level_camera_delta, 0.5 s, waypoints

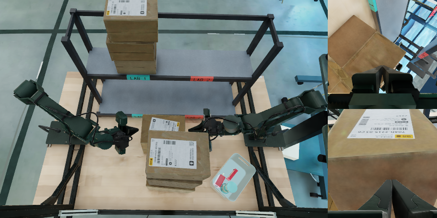R 144 849 295, -94 34 6, 8 4 100, 0. L -103 846 295, 82 43 37, 11 -76 64, 0. Camera 1028, 2 90 43, 100 -3 0

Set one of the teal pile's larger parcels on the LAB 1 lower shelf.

R484507499501500502500 L517508500499500499500
